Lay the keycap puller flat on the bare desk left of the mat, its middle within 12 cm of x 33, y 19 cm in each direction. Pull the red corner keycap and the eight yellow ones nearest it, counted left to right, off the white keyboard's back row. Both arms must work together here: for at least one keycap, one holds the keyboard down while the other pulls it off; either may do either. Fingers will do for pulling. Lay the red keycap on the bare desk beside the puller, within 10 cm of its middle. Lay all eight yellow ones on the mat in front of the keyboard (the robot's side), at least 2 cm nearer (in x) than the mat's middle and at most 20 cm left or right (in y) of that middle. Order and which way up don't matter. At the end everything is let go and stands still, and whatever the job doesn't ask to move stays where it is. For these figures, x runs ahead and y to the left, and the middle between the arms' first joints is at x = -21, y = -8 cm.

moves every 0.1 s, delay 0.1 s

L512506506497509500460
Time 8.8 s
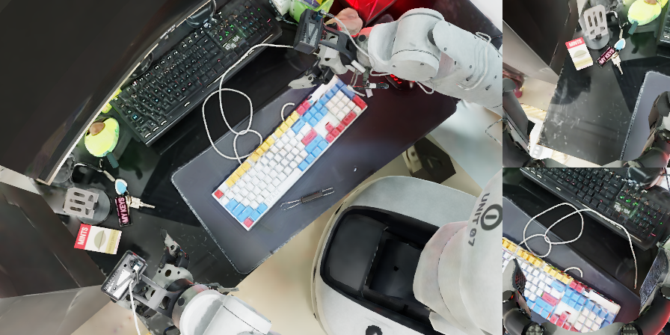C578 R519727357422559520524499597121e638718327 L448720258430557544555503584120e553711189

L525512511494517501460
L539520516490525501460
L547525520488531501460
L550526521488533501460
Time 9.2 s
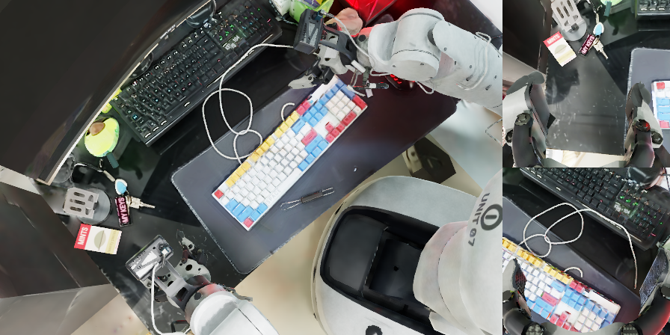C578 R519727357422559520524499597121e638718327 L462727265448562558580513559063e554709182

L550526520488533501463
L550526521488533501479
L548525521488533501491
L548524521488533502500
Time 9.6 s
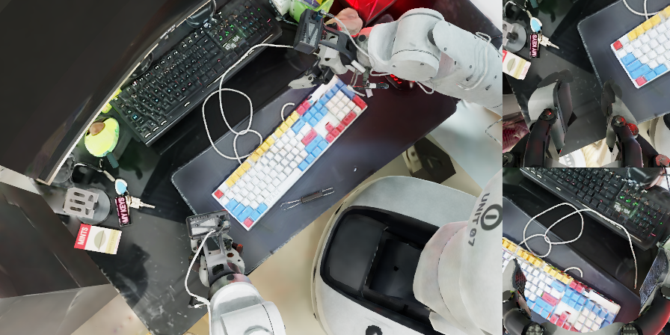C578 R519727357422559520524499597121e638718327 L481736272474572565597520517027e551706177

L548524521488533502500
L549525521488533501500e469485507
L548524521488533501500e465483512
L547524519487534503500
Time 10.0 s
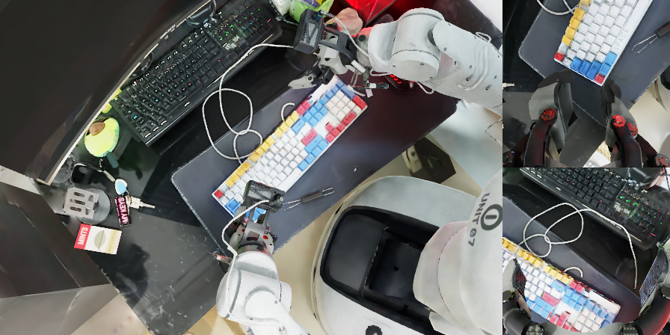C578 R519727357422559520524499597121e638718327 L501746281503582557592520467026e541701179

L548524522488534502500
L548524522488534502500e443454535
L543525517487534503500
L537532514487532504500
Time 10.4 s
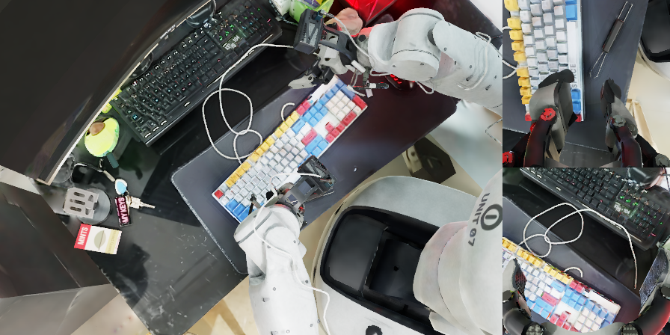C578 R519727357422559520524499597121e638718327 L523756290526589537565512425026e524690191

L533538513488530504500
L517539506492517503500e492476553
L501537500496505503500e502493529
L495522497
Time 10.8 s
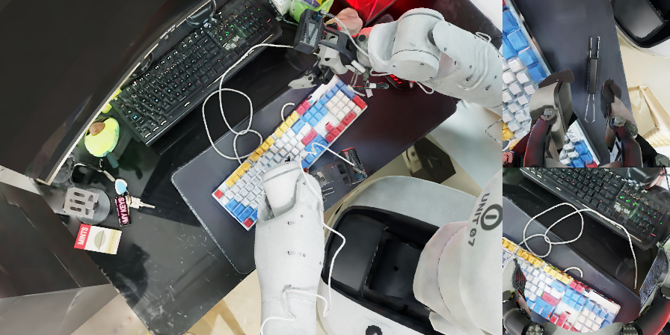C578 R519727357422559520524499597121e638718327 L535770295532593516537503407026e515677214

L499507498
hold
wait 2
L500509499500503500500
L500518499500505500500
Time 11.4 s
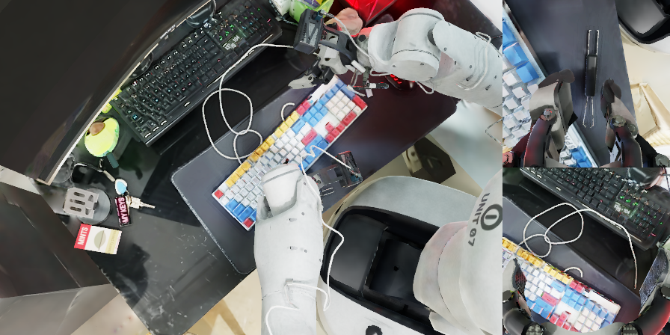C578 R519727357422559520524499597121e638718327 L534774295531594515536503407026e516677216

L502523497499504500500
L502523497e503496516
L501516498e500491515
L495509497
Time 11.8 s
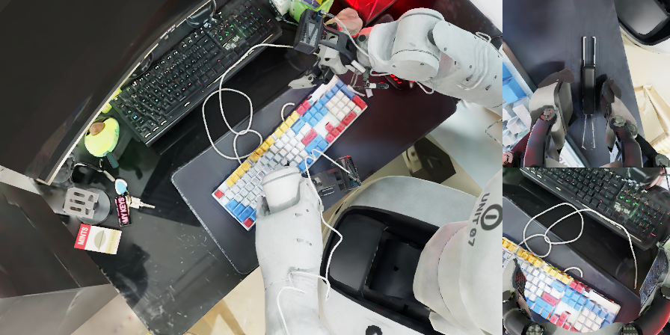C578 R519727357422559520524499597121e638718327 L536782295533593514532503405026e518678221

L496504499
L498503499
L498503498
L498503498
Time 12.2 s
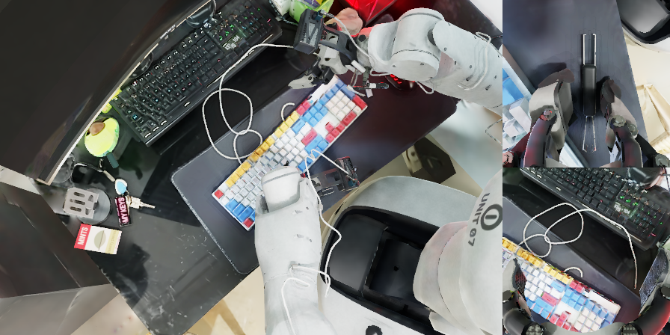C578 R519727357422559520524499597121e638718327 L535783295533593514532503405026e518677223

L498503498
L498503498
L498503498
L498503498
L498503498
L498503497
L498503497
L498503498
L498503498
L498503497500500501475
L498503497500500501475
L498502498500500501486
L499501498500500501489
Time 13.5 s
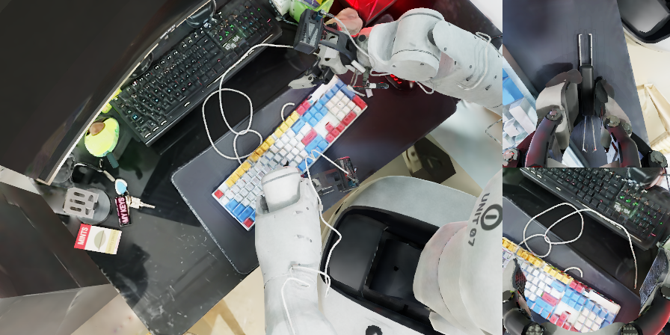C578 R519727357422559520524499597121e638718327 L535783295532594514532503405013e518677223

L499501498500500501489
L499501498499500500489
L499486498
L499471498
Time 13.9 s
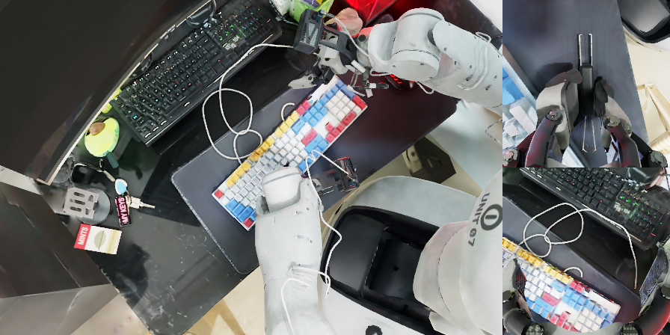C578 R519727357422559520524499597121e638718327 L535782293532594513532502405013e516675220

L488456497501493500490
L477451493502487501490e479462474
L462469485501476501490e482469467
L452488479500468502490
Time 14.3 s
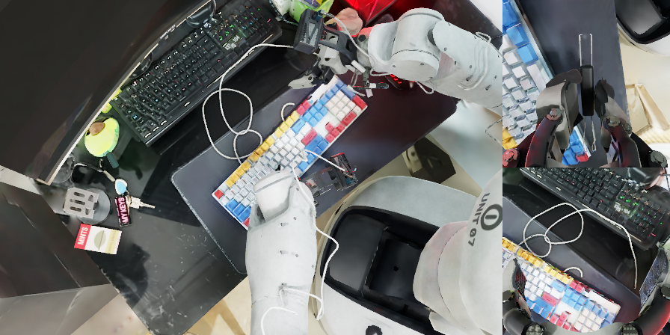C578 R519727357422559520524499597121e638718327 L529768292530594519547503412013e511668213

L450501473499464500490
L453501476500464499490
L453502477501464500490
L453502477501463500490
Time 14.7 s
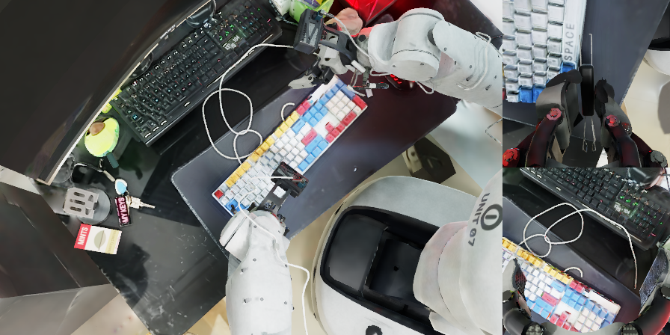C578 R519727357422559520524499597121e638718327 L506768280514594532588503453013e509665197

L454502476500463500490
L453501476500464500490
L452501476500464500490e508511479
L451502476500463500490e508513483
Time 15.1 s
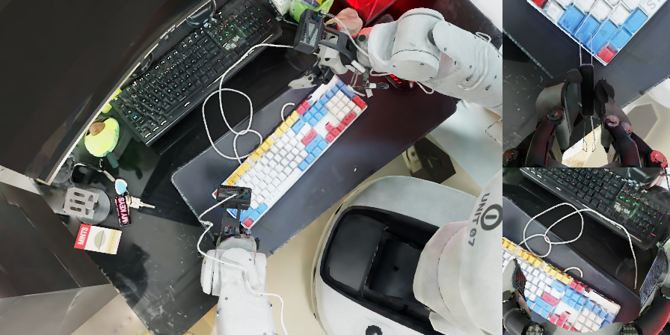C578 R519727357422559520524499597121e638718327 L489768271497594534600504498013e511666188

L453503477501463499490
L453502476501464500490
L452502476501463500490
L452502476500463500490
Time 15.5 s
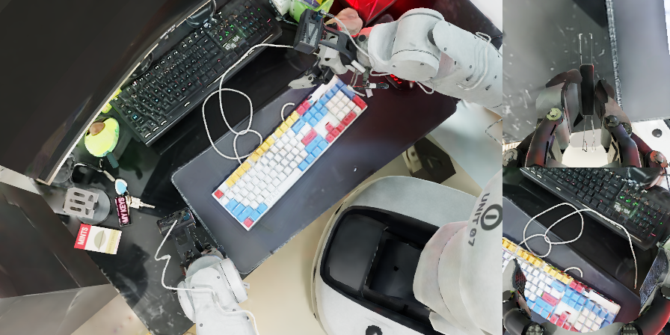C578 R519727357422559520524499597121e638718327 L469770261480594528586503551013e513671185

L454512478500469500490
L458521481501474500490
L475531487500485500490
L491535495500495500490
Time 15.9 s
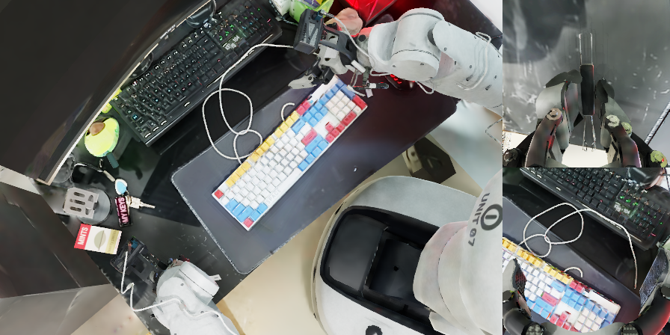C578 R519727357422559520524499597121e638718327 L452776253470594517558503581013e515676190

L500526500e508518515
L501514499e506512507
L500504502
L502503501
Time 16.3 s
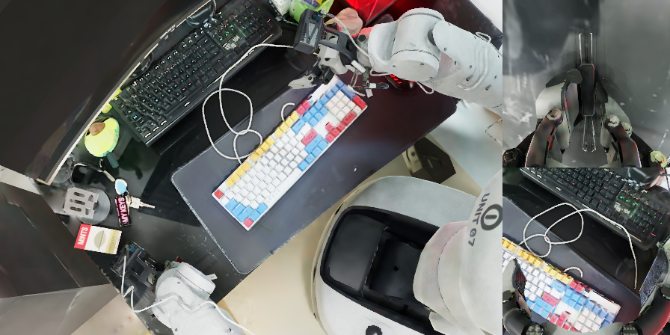C578 R519727357422559520524499597121e638718327 L450784252469594517556504583013e517681196

L503503500
L504503500
L504503500
L503503500
L503503500
L504503500
L504503500
L504503500
L503502500
L503502500
L503503500
R499509490501492496460 L503502500500500499514
R498519479502484492460 L504502500500500499514
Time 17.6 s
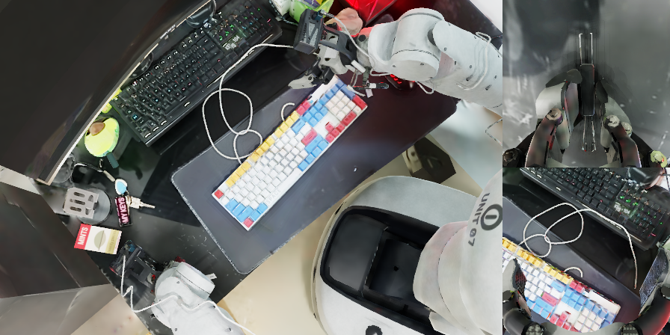C578 R519728356422560518522499598115e638718328 L449784252469594517556503583013e517681196

R498525474503480490460 L504488500500501499512
R498527472503478490460 L504473501
R498528472503477489460 L505456513502502500500
R498528473503477489460 L509448527503505500500
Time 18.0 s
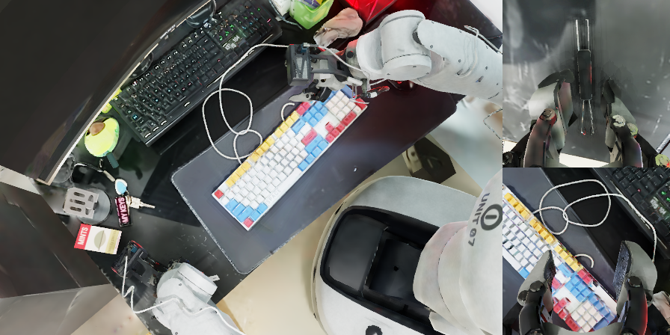C578 R519738345429570498492494599055e636717335 L452778252472595516557503582026e516679192

R497527473504477489475 L522464547504508499500
R497527472504477489489 L529481557505508499500
R496528473503477489500e473491523 L537492562505509498500e503511523
R497530475503477489500e471490522 L536494560504509498500e504513527
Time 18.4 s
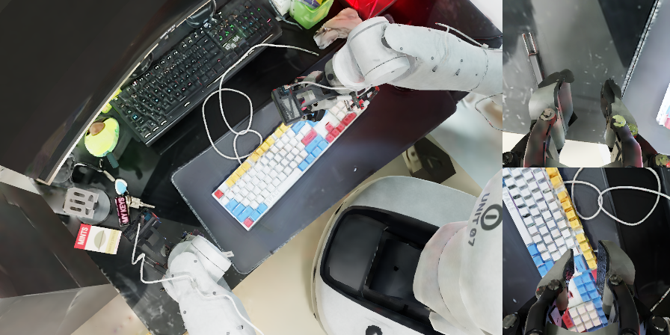C578 R518749332445581479457494590023e628715342 L462768269476594523565498576026e514676193

R498533482504477489500 L536496559504508497500
R498535484504477489500 L534496557504507497500
R498534492503486493500 L524502542503504499500
R498532496501494497500e488492510 L515509529
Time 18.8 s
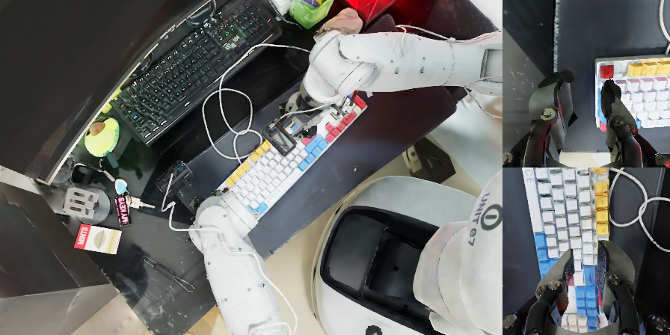C578 R518763325466589469430498572023e617712347 L477767292483594530573492568026e516680204

R500520499500498498500e495493511 L505508512
R501507504 L500502504
L496498500
L497497501
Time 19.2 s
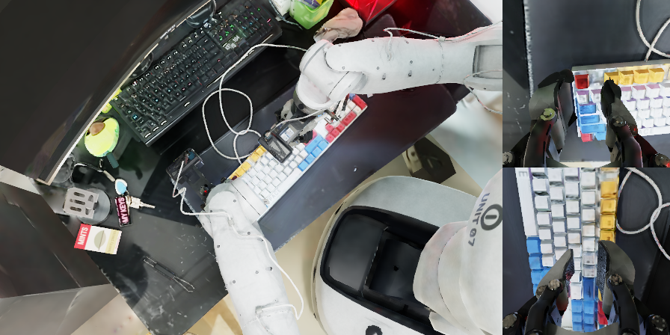C578 R517769324469590468428499569023e614710349 L481770297483594531573491567026e517682209

L497497501
L497497501
L497498501
L498498501
L498498500
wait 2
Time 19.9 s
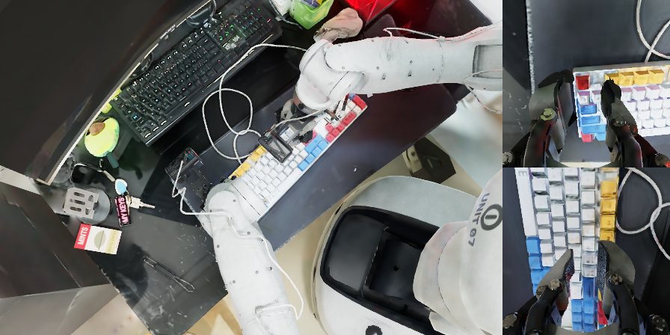C578 R517770324469590469428499569023e614710349 L480769297483593531573491567026e517682209

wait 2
R503506499 L501505499
R505512498 L501511497500499500500
R505515498 L502517496
R503513499 L503519498
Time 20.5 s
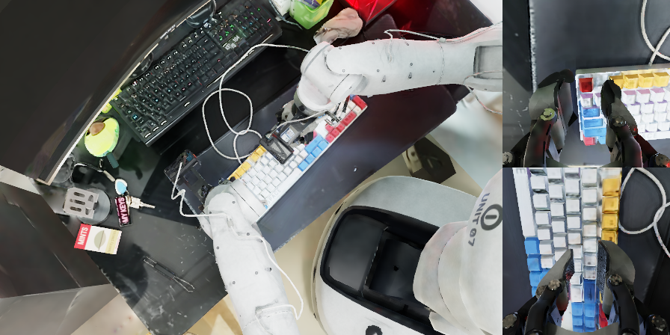C578 R518772324469590469428499569023e615710349 L479771297482593531573492568026e518682210

R501509498e499496506 L503515499
R501506497e499496507 L503511499
R501503501 L502507499
L503504499
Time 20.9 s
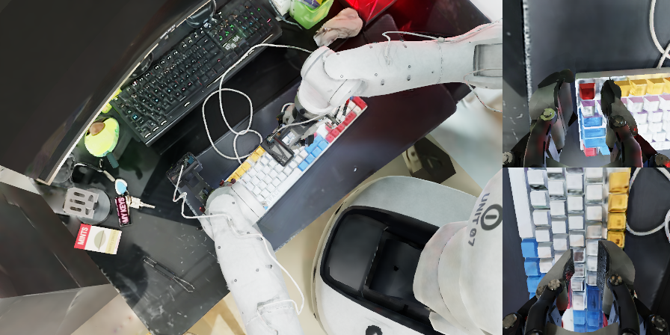C578 R519775324469590469428500569023e615710351 L479776297482593531572491568026e519684211

L503503499
L502503499
L502503499
L502502499
L502501500
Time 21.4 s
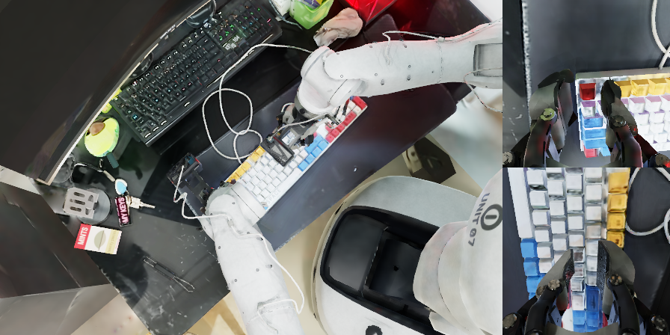C578 R519776324469590468428500569023e615709351 L480776296482593531573491568026e519684211

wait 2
R500503500 L501501500
R500505500 L501502500
R501505500 L500501500500500500474
R502505500 L499500500500500500474
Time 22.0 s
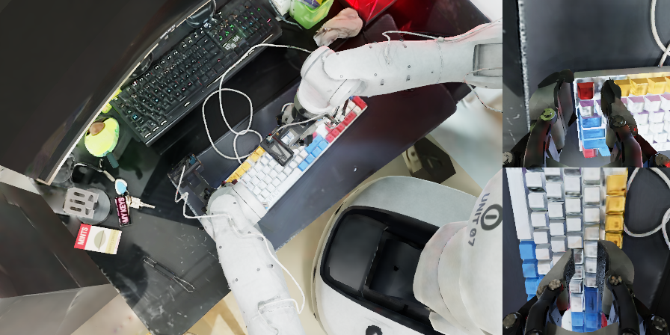C578 R518776324468589468428499569021e615709351 L480777296482593531573492568020e519685211

R503505501 L499500500500500500486
R503504501 L500500500500500500487
R503504501 L500500500500500500487
R503505501 L499496500
R503505501 L499493500
R503504501 L498481497
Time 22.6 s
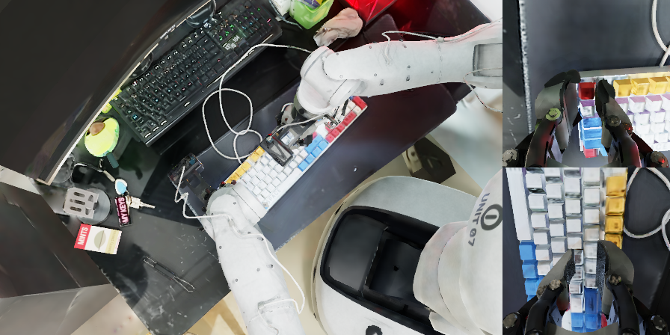C578 R518776324468589468428499569021e615709351 L480776296482594531573492568015e519684211

R503504501e499496505 L496471494
R503503501e499496506 L482475476500496500490
R503501501 L471484457501493500490
R503495501 L464494443500490501490
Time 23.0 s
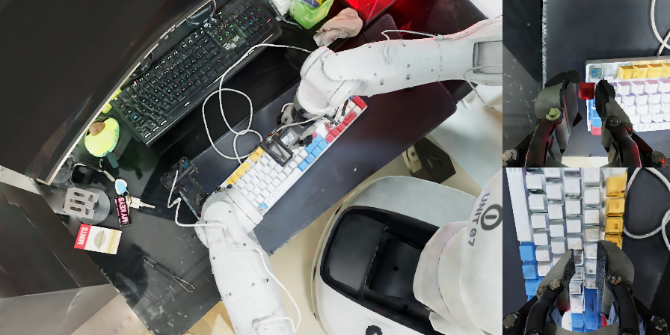C578 R518776324468589468428499569021e614708352 L475768287481594530570491571015e516681202

R503489501 L465499442500490501490
R493487501500498500500 L472515450500492500490e507507475
R484488504500496501500 L475528456500493500490e510513487
R478493505499496501500 L488535474500495499490
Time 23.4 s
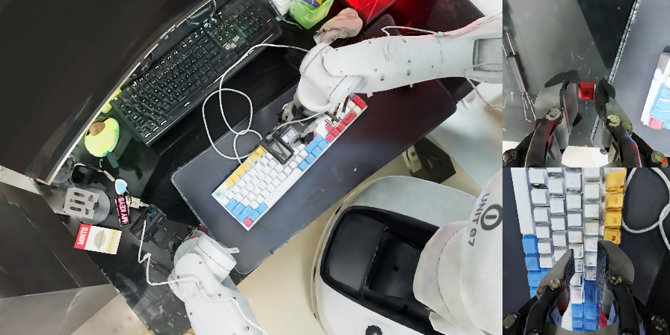C578 R518773325470590469427500568021e613708353 L463771269477593528562492578015e517680191

R476498505499496501500 L495535488
R485499502e483491505 L500523499
R493498500e492491509 L501514498
R499499501 L499505498
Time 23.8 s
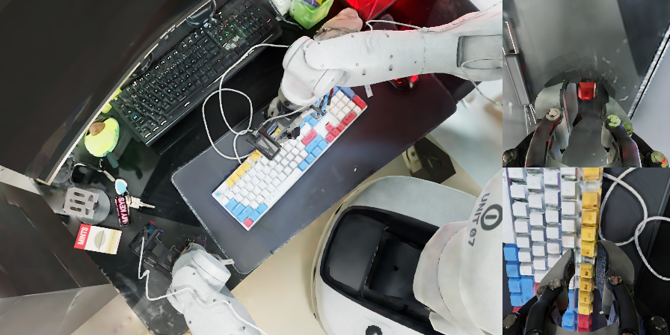C578 R511772326471590466424500565021e606705353 L461782264477593527560491580015e519685193

L500502499
R499498499
R499497499
R499498499
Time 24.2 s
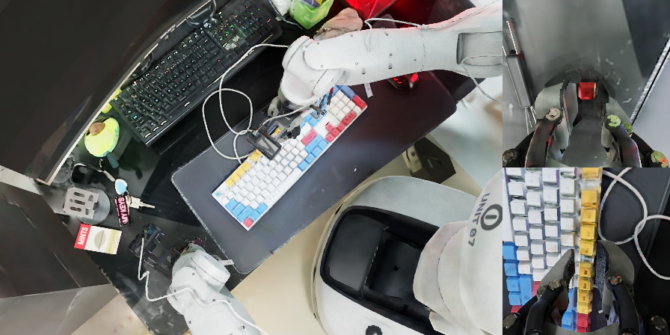C578 R511772327471590467424500565021e606704355 L461782264477593527560491580015e520685194

hold
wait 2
L500500500500500500515
L500500500500500500515
L501487500500500500511
